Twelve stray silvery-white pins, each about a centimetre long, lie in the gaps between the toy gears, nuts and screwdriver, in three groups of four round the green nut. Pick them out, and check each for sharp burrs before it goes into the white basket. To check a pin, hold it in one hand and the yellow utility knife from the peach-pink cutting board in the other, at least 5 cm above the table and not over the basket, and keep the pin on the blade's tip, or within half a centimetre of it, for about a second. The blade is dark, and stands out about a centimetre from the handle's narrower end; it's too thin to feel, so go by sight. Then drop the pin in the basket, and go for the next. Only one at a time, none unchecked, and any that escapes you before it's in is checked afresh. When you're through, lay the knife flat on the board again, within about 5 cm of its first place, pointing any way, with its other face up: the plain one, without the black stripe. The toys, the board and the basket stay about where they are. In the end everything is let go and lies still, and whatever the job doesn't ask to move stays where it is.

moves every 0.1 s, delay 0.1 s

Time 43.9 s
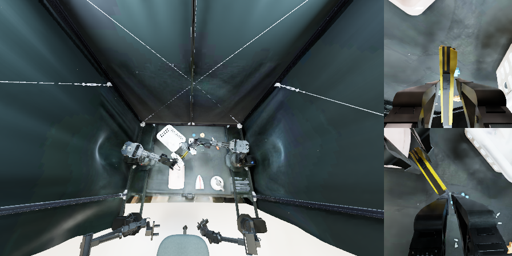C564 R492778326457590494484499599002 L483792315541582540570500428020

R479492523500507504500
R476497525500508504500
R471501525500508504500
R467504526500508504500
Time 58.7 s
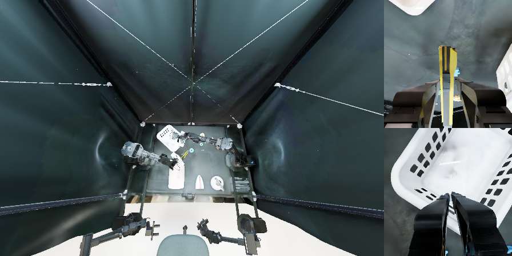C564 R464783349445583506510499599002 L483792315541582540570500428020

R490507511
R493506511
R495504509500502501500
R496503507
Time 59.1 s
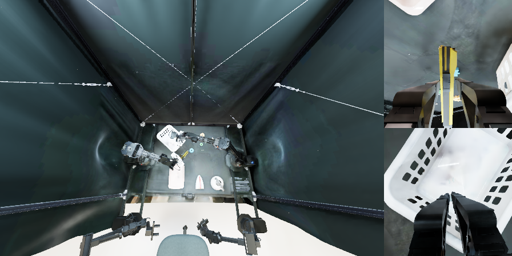C564 R460786351445583507511499599002 L483792315541582540570500428020

R495503508
R495501508500502501500
R495501507
R498501506
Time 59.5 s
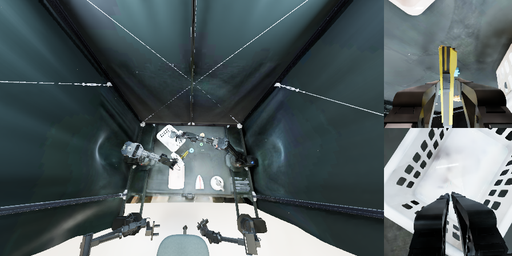C564 R459788353444583508512499599002 L483792315541582540570500428020

R500499505
R501498505
R501497502
R501497502
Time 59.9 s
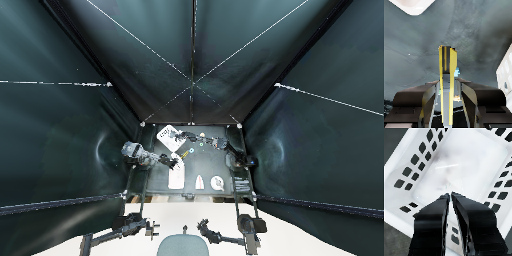C564 R458789354444583508512499599002 L483792315541582540570500428020

R501497503
R501497503
R501497502
R502497503
R501497502
R501497503
R501497502
R501497503
R501498502
R501497503
R501497503500502500514
R501496503500502501513
R501497503500501501508
R502498502
R502498501
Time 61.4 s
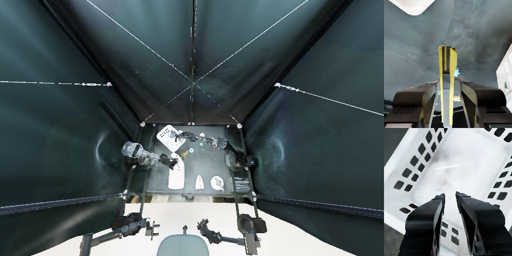C564 R457788354444582508513499599013 L483792315541582540570500428020

R503498502
R511488505501493498500
R518476506502485497500
R525469510502482497500
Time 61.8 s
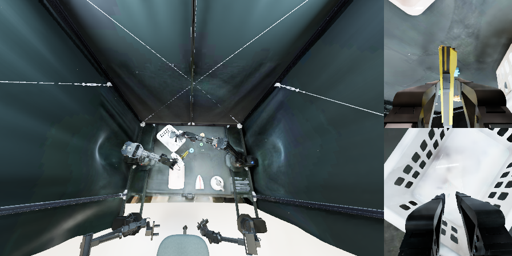C564 R459789354446584505506498600013 L483792315541582540570500428020

R525459513503481499500
R529467512503481499500
R531473511502480499500
R535481510502480498500
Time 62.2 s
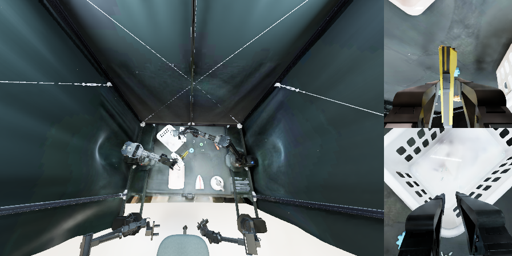C564 R468782358449586495480494598013 L483792315541582540570500428020

R539487510502480497500
R540491509502480497500
R540492509501480497500
R538496509501481497500
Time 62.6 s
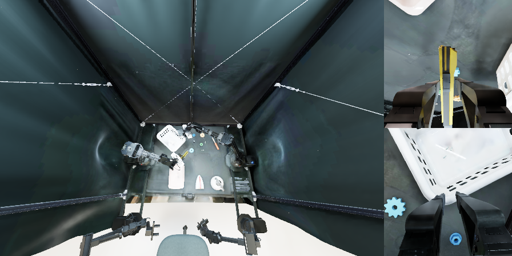C564 R480780362456588485455492589013 L483792315541582540570500428020

R537501508501481497500
R533509506501480496500
R532515505501480496500
R531520505501480496500
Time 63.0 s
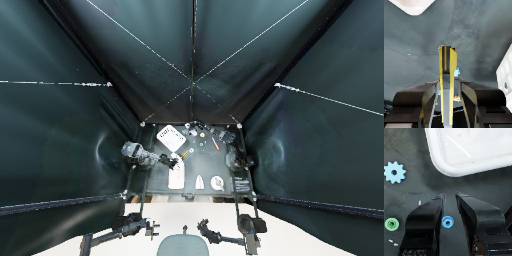C564 R491783366464590478433491574013 L483792315541582540570500428020

R531525505501480495500
R531529505501480494500
R532531506501480494500
R532530506501480494500
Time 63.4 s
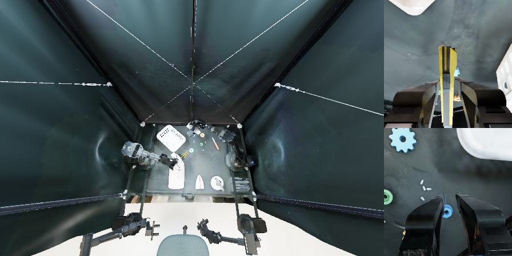C564 R500790368473593473415491553013 L483792315541582540570500428020

R533530506501480493500
R529530503500481494500
R525528501500483494500
R519522499499488495500
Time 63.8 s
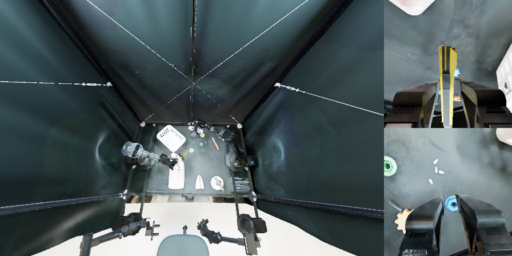C564 R509799371485595472405494529013 L483792315541582540570500428020

R514520494497492496500
R511518492496494497500
R510516492496496497500
R509514492496497498500
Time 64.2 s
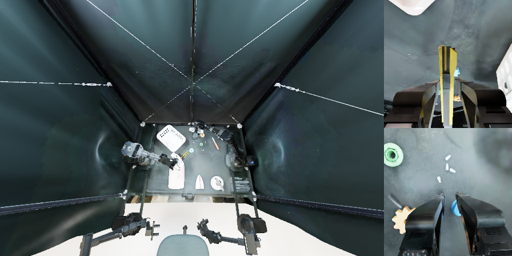C564 R512806371491595469402496519013 L483792315541582540570500428020

R508512492496497498500
R508511493497498498500
R507511493497498498500
R508511493497498498500
